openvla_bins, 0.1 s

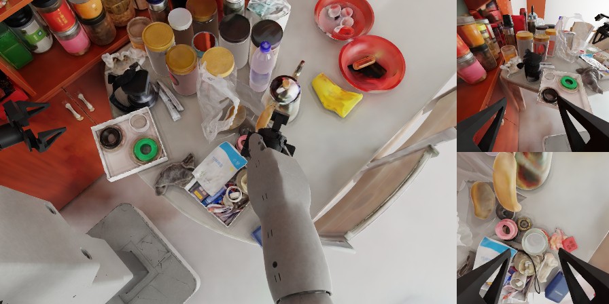R 107 1 971, 10 6 99, 93 35 -11, 81. L -474 -92 958, 74 -42 52, 60 76 -24, 89. Camera 1040, 0 -30 -95

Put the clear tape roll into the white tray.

127 128 128 128 128 128 230 128 128 128 128 128 128 252
